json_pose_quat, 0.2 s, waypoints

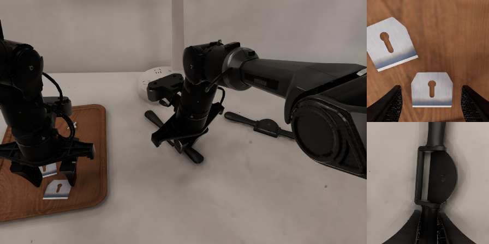R 467 -25 15, 18 16 -97, 61 -79 -2, 16. L 363 207 32, 4 0 -100, 2 -100 0, 55. Camera -5 -20 468, 77 -1 -64, -1 -100 0
{"right": {"position": [0.467, -0.025, 0.015], "rotation": [0.047, -0.940, -0.319, -0.110], "gripper": 0.016}, "left": {"position": [0.363, 0.207, 0.032], "rotation": [0.001, -1.000, -0.009, -0.022], "gripper": 0.055}}

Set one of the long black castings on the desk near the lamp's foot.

{"right": {"position": [0.470, -0.025, 0.017], "rotation": [0.045, -0.939, -0.319, -0.117], "gripper": 0.010}, "left": {"position": [0.363, 0.207, 0.033], "gripper": 0.054}}
